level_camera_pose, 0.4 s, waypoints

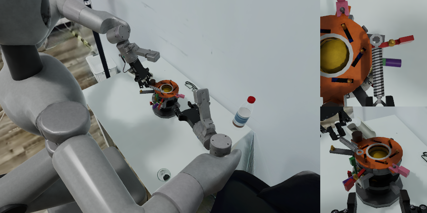R 95 608 487, -32 31 90, 94 0 33, 49. L -57 662 670, 45 86 -22, -46 1 -89, 14. Camera 878, 0 78 63, 100 0 0
R524652372468531590594500533049 L486666417545586478454501411014

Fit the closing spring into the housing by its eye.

R524652372469531590595501533050 L486671414544587476450501413000
